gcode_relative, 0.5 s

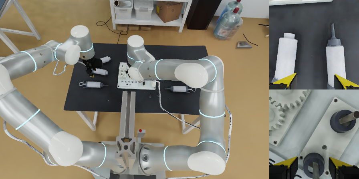R 598 26 36, 1 1 -100, 50 -86 0, 47. L 564 329 103, -1 0 -100, -99 10 1, 58. Camera -95 20 1034, 49 0 -87, 4 -100 3

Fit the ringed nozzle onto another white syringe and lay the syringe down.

T1 G91 G1 X2.1 Y-0.4 Z0.1 A0.1 B0.2 C-0.2 S19.6
T2 G91 G1 X60.0 Y-12.6 Z-6.1 A0.2 B0.0 C-4.4 S58.4
